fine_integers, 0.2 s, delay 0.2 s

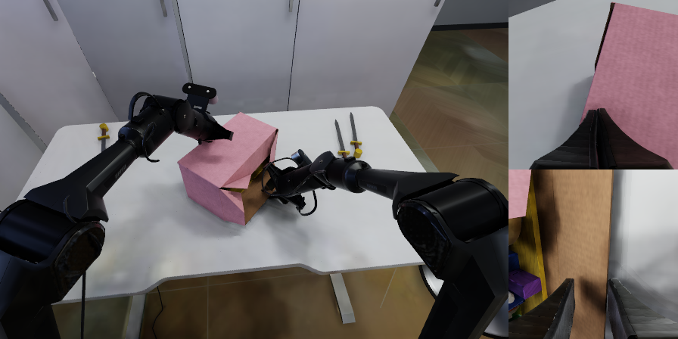R 407 -82 22, 38 47 -80, -51 -61 -61, 24. L 504 56 158, 59 -27 -76, -42 -91 0, 0. Camera -15 -10 607, 65 -5 -76, -7 -100 0
40716,-8193,2229,-23660,8434,-2741,2358,50413,5579,15768,27493,-6093,10224,0

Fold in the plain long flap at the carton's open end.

40895,-7633,4068,-22421,7944,-3220,2388,50401,5582,15767,27498,-6095,10215,0
